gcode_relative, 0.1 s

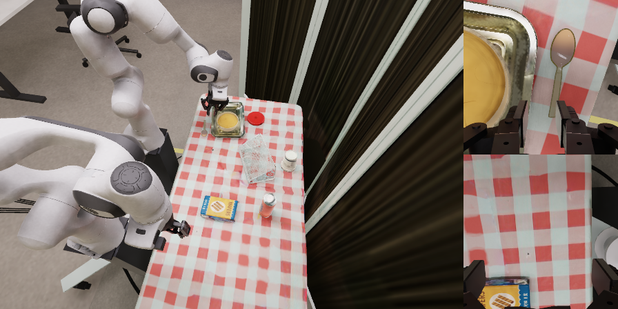R 333 -256 301, -1 -2 -100, -100 2 1, 85. L 299 404 110, -21 -8 -97, -92 -32 22, 24. Camera 554 -424 1023, -10 54 -83, 98 19 0

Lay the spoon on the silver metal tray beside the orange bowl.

T2 G91 G1 X-9.0 Y-3.6 Z-12.3 A0.1 B-0.3 C-1.9 S23.9
